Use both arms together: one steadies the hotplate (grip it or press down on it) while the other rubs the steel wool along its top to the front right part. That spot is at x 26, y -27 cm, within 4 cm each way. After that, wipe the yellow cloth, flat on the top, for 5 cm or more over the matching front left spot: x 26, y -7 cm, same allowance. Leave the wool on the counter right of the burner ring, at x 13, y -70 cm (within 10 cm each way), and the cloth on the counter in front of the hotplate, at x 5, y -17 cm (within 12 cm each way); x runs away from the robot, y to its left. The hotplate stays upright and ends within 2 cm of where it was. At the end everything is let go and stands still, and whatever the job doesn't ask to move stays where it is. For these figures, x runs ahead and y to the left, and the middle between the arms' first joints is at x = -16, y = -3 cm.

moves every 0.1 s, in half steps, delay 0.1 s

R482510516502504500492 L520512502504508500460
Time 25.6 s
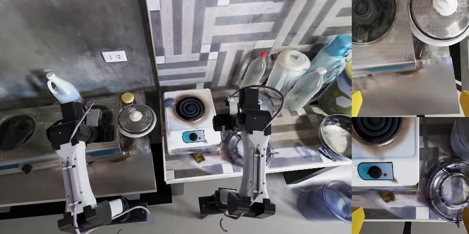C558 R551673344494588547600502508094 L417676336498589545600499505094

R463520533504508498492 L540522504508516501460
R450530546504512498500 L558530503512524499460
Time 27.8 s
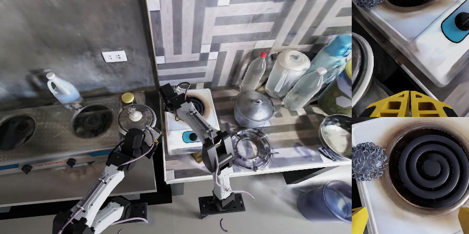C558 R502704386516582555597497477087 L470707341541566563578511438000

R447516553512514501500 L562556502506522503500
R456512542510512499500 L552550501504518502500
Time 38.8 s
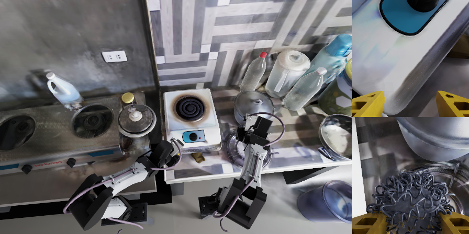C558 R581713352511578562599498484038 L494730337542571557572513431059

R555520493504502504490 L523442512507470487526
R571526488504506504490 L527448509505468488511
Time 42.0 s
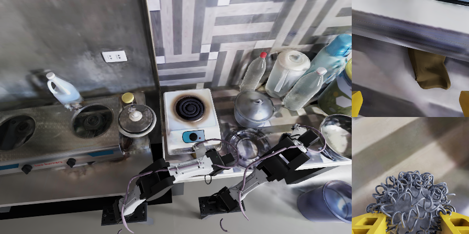C558 R650743354534575557586499449038 L522736326476584548593506536093

R509526507 L528504505499480488500
R506522505 L524500506499484490500
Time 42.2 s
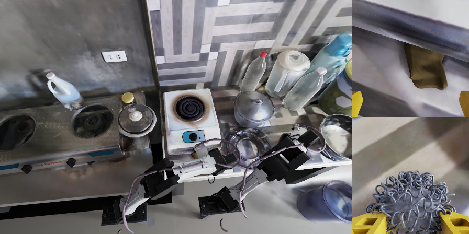C558 R650745355534575557586500449038 L523739326474585546591505542093

R506510503 L519498508499488492500
R504500502 L517498508499490492500
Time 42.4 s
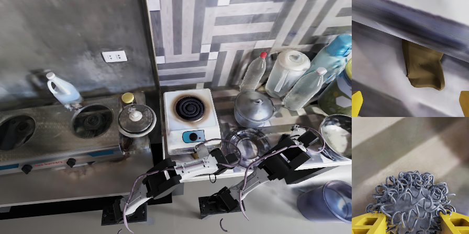C558 R650747355533576556586500449038 L525740326473585545589504545093

L515498507499490494500
L515498509499490494500
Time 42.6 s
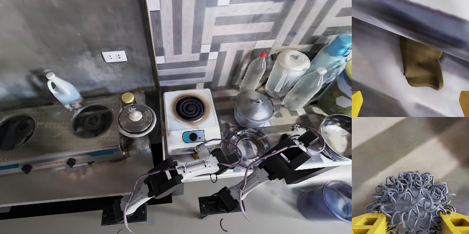C558 R651747355533576556586500449038 L525741326473586544588504547093

L515496509501492494500
L511492509501494494500
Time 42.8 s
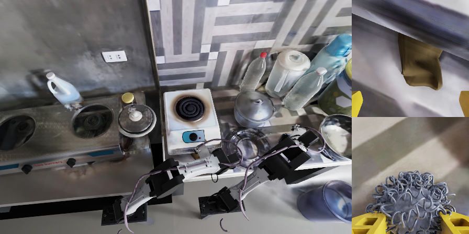C558 R651747355533576556586501449038 L526743326472586543587504549093

L509486509501496494500
L509482509501498494500
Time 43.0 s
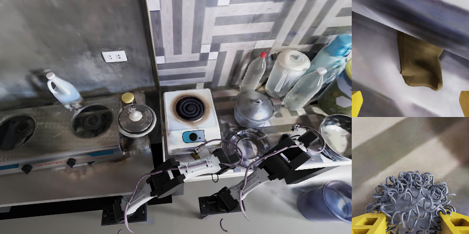C558 R651747355533576557586501449038 L526743326472586542587504549093

L509482509
L509482509
L509482509
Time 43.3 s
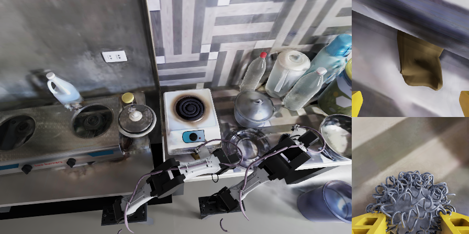C558 R651747355533576557586501449038 L526743326472586542587504550093

L505486507
L501492506
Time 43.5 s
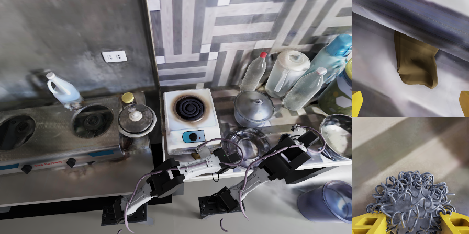C558 R651747355533576557586501449038 L528742326474587543587502550093

L500494504
L498494504
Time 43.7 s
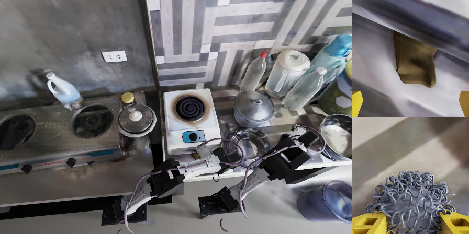C558 R651747355533576557586501449038 L528742326474587542587502550093

L498496504
L500496502
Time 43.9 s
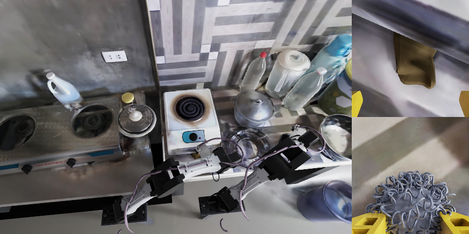C558 R651747355533576557586501449038 L528742326474587542587502550093

hold
hold
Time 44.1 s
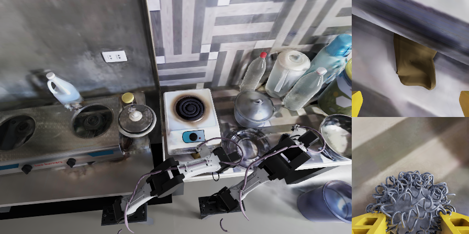C558 R651747355533576557586501449038 L527742327474587542586502550093

hold
R500500500498500500540 L498506504
R500498500498500500540 L493516509
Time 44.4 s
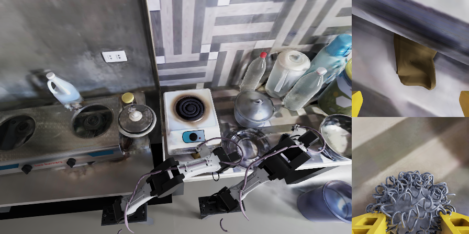C558 R651747355533576557586501449038 L527742327474587542586502550093

R502498500500500500531 L487524511500504500500
R500500500498500500510 L479530510500504504500
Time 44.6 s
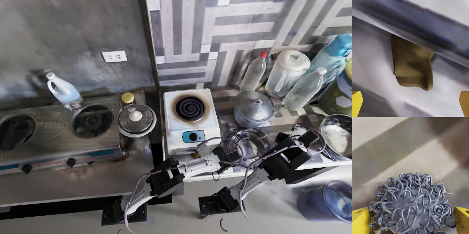C558 R651746355533575557586501449076 L528742327475587543586501550093

L477528508497506506500
L485524511500504504500
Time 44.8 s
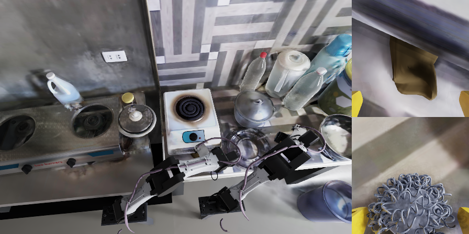C558 R651746355533575557586501449085 L527746329475587543586501550093

L485528509500504504500
L486534505500504504500
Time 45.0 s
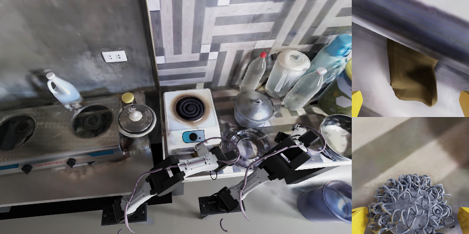C558 R651746355533575557586501449085 L527747330475587543586500550093

L484530501497504508500
L484522497497504508500
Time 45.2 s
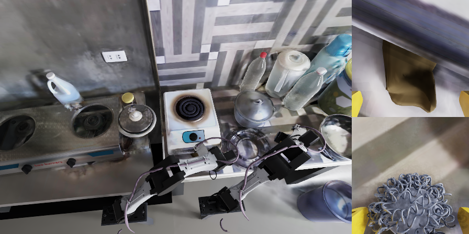C558 R651746355533575557586501449085 L527748330476587543587499550093

L486518497497504508492
L484520497497502508492
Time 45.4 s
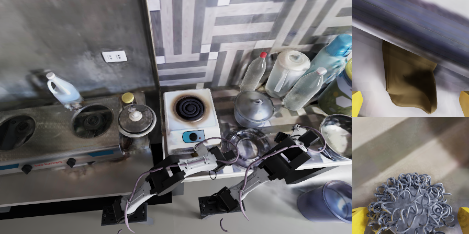C558 R651746355533576556586501449085 L527749330476587543587499550092

L484520497497502508484
L486520497497502508484
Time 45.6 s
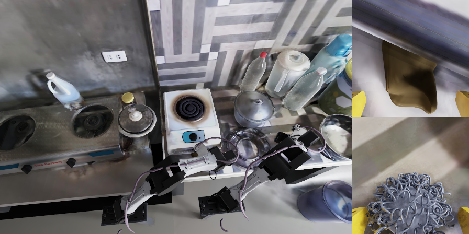C558 R651746355533576556586501449085 L527749330476587543587499550083

L488510497499502506484
L490498497500502504484
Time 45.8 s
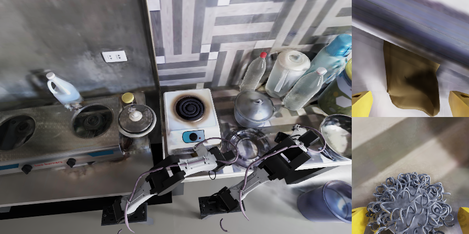C558 R651746355533576556586501449085 L526749330475587543587500549070

L498492480500504504484
L501490464500504502484
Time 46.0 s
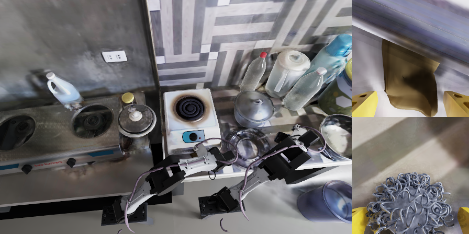C558 R651746355533576556586501449085 L525750330475587543587501549062

R498484496 L507482446502506500484
R495466493 L511476429500508500492
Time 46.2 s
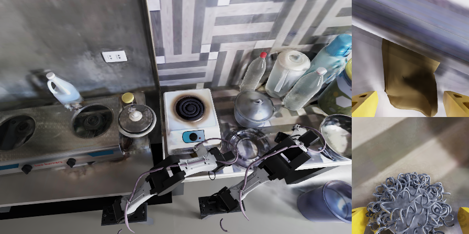C558 R651746355533576556586501449085 L525750329474586543587502548062

R493424487 L512450437498508498492
R493380483505500494500 L512422457499506494492
